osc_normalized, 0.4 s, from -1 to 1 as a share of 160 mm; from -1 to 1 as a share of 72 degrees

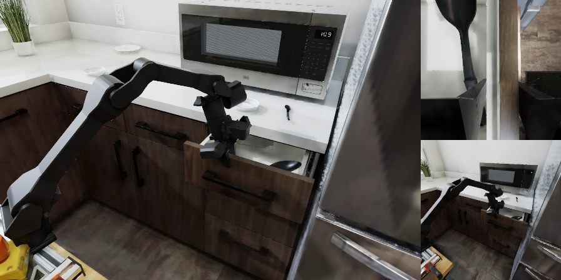R 470 -184 -68, 4 -38 -93, -99 -17 2, 31. Camera -62 -500 391, 68 50 -53, 60 -80 2

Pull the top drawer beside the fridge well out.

[-0.138, -0.023, -0.010, 0.001, -0.002, 0.000, 0.35]
